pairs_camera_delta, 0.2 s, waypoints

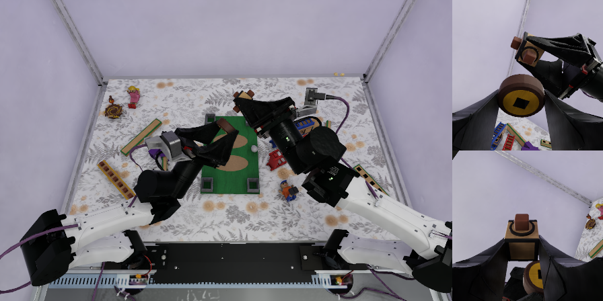R 40 -107 646, -51 -84 21, 25 9 96, 31. L -1 -53 674, 53 -82 -21, 57 53 -63, 51. Camera 944, -1 -51 -86

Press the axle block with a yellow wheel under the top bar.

R: position x=-5 y=+3 z=+7 rotation rx=-1.0 ry=+0.8 rz=-0.6 grip=-31 | L: position x=-5 y=-10 z=-19 rotation rx=+3.2 ry=+3.2 rz=-3.6 grip=-40
